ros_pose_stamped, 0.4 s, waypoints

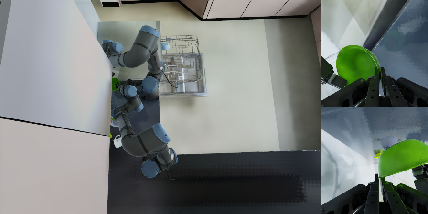R 342 -346 994, 9 92 -37, -99 14 9, 5. L 256 -299 963, 47 -30 -83, -50 69 -53, 6. Camera -76 141 2418, 0 -20 -98, -100 2 0
right_pose: {position: {x: 0.3416, y: -0.3464, z: 0.9942}, orientation: {x: -0.525, y: 0.642, z: 0.395, w: 0.395}}
right_gripper: {position: 0.0052}
left_pose: {position: {x: 0.2556, y: -0.2991, z: 0.9627}, orientation: {x: -0.322, y: 0.901, z: -0.229, w: 0.179}}
left_gripper: {position: 0.0056}

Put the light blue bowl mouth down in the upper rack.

right_pose: {position: {x: 0.3418, y: -0.3465, z: 0.9939}, orientation: {x: -0.525, y: 0.642, z: 0.395, w: 0.396}}
right_gripper: {position: 0.0000}
left_pose: {position: {x: 0.2555, y: -0.2988, z: 0.9634}, orientation: {x: -0.322, y: 0.901, z: -0.229, w: 0.179}}
left_gripper: {position: 0.0318}
